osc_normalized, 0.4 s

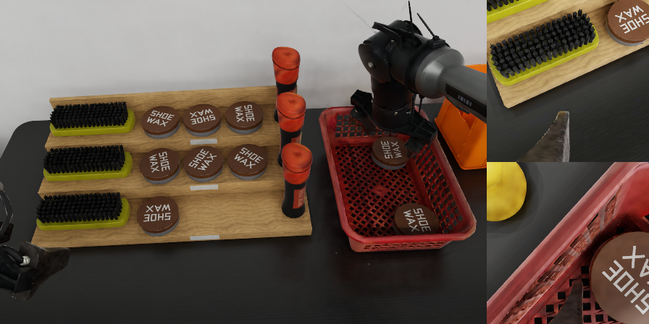R 491 -212 54, 20 -26 -95, -74 -67 2, 75. L 246 291 163, 56 -28 -78, -44 -90 1, 82. Camera 0 34 569, 66 2 -75, -3 -100 -4

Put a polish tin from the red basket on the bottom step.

[-0.003, -0.022, -0.087, 0.000, 0.000, 0.000, -0.50, 0.000, 0.000, 0.000, 0.000, 0.000, 0.000, -0.65]
